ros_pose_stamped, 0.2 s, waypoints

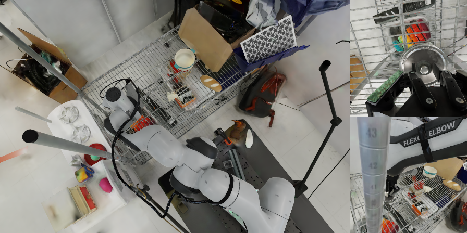R 735 268 7, 4 2 -100, -100 3 -4, 39. Camera 313 212 1271, 19 -13 -97, -54 -84 0
pose: {position: {x: 0.7347, y: 0.2683, z: 0.0068}, orientation: {x: -0.695, y: 0.719, z: -0.008, w: 0.023}}
gripper: {position: 0.0388}

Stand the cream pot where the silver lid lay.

pose: {position: {x: 0.7360, y: 0.2685, z: 0.0109}, orientation: {x: -0.695, y: 0.718, z: -0.008, w: 0.022}}
gripper: {position: 0.0383}
